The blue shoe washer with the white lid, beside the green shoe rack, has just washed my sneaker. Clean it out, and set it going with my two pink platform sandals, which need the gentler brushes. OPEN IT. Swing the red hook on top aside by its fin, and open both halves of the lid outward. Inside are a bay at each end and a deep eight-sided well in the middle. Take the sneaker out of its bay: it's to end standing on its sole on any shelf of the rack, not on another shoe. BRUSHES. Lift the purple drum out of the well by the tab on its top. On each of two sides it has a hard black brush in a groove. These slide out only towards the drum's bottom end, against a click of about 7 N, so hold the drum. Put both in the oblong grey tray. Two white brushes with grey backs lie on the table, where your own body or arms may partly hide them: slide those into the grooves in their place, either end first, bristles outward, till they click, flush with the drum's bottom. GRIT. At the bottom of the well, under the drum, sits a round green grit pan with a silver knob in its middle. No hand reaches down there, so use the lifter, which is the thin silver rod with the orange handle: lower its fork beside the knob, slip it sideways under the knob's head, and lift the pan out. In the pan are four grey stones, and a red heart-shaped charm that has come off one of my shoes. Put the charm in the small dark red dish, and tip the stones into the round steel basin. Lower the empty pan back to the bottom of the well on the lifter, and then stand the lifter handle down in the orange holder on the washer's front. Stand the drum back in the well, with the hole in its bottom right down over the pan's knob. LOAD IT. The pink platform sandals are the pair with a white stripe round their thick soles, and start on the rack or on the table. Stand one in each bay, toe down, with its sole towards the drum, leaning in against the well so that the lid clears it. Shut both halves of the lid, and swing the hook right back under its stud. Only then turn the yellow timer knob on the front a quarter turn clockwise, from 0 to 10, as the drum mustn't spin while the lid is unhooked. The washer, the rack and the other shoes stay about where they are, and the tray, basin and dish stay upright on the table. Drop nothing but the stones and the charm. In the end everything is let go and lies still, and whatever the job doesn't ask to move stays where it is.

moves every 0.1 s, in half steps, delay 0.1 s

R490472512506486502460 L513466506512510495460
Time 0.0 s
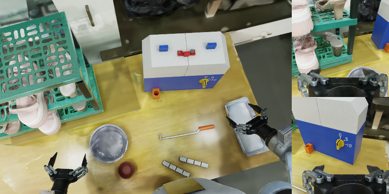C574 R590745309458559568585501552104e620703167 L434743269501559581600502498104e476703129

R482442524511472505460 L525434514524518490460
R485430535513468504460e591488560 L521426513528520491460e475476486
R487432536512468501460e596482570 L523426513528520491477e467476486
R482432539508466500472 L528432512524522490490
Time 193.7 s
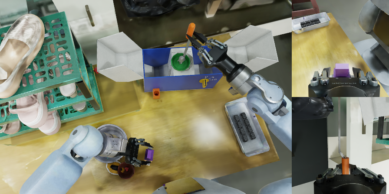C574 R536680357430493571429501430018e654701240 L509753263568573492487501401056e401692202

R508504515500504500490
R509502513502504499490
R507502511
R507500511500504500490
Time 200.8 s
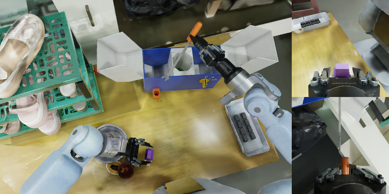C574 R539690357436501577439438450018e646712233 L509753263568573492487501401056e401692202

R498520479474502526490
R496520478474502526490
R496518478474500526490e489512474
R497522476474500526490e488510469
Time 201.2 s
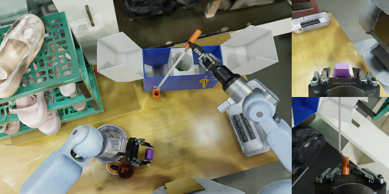C574 R537695353435505576453419465018e642716227 L509753263568573492487501401056e401692202

R499526475474502526490
R497530474473504527490
R497530474474504526490
R495532474474502526490
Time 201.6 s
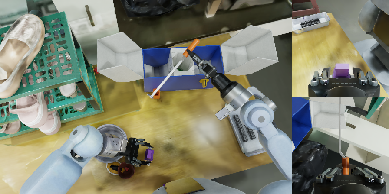C574 R536701347435507576470406483018e639719220 L509753263568573492487501401056e401692202

R497530474474502526490
R497534476473502527490
R497532476473502527490
R497536476473502527490
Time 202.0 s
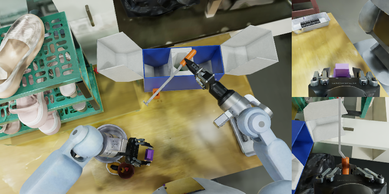C574 R535707342434509574489401502018e634721212 L509753263568573492487501401056e401692202

R497540476474502526490
R496544478472502525490
R494546477472502525490
R494546479472502525490
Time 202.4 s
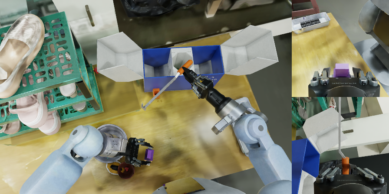C574 R533714336432510573508403522018e630722204 L509753263568573492487501401056e401692202

R494548479471502527490
R494548479473504527490
R492550479474502526490
R489550480472500525490
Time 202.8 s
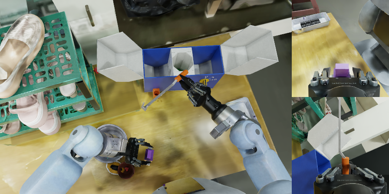C574 R531722332431511571528413540018e625723198 L509753263568573492487501401056e401692202

R490552485471502527490
R489552486471502527490
R489554488472502525490
R488554492474502526490
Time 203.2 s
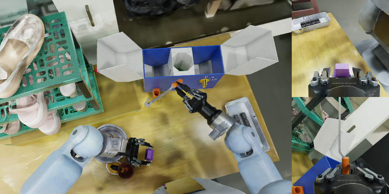C574 R528731329429511570544430556018e621724194 L509753263568573492487501401056e401692202

R486556492473500527490
R484558497472500525490e493508508
R484554506472500525490e497510518
R483554509474500526490
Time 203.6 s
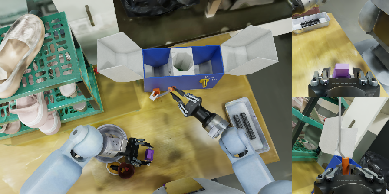C574 R525741328427510567556453568018e617726194 L509753263568573492487501401056e401692202

R482556511474502526490
R480556513472502525490
R481556515472500525490e495514532
R483556516474500526490e502514536
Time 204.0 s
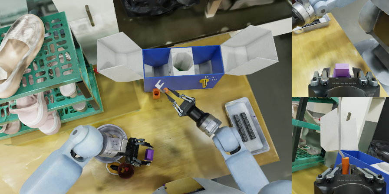C574 R520750331425508566563479575018e613730198 L509753263568573492487501401056e401692202

R483558516474500524490
R487538509483500514490
R488528511493502504490
R486526513e508506529
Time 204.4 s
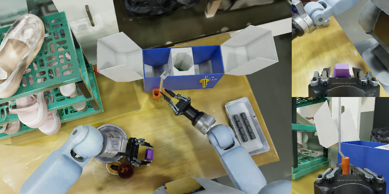C574 R518758333424507565565495576018e612732204 L509753263568573492487501401056e401692202

R485528514e513504533
R488526511498498499490
R491520510
R493514508
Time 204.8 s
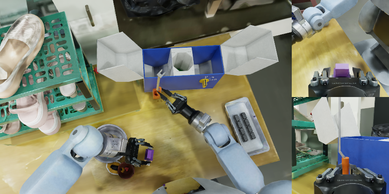C574 R515762335424508565565497576018e613733208 L509753263568573492487501401056e401692202

R492512506499500502490
R494512507e511500520
R494514507e517498522
R496514505
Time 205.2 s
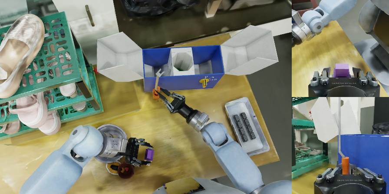C574 R513764336424507565565497576018e613734210 L509753263568573492487501401056e401692202

R497510503
R501506504
hold
hold
